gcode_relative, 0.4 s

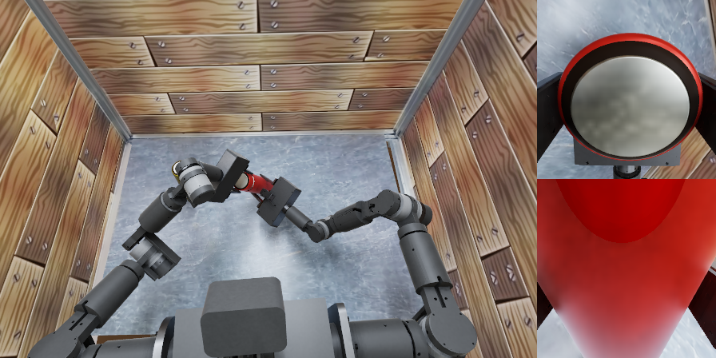R 546 -26 108, 77 57 -28, 63 -59 51, 65. L 503 26 223, 32 -38 -87, 63 -60 50, 68. Camera 7 -35 1117, 49 -3 -87, -7 -100 -1

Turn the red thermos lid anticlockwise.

T1 G91 G1 X0.4 Y-1.7 Z-1.1 A0.0 B0.2 C-0.1 S52.3
T2 G91 G1 X-1.1 Y-0.4 Z2.1 A-8.3 B21.0 C38.5 S55.7
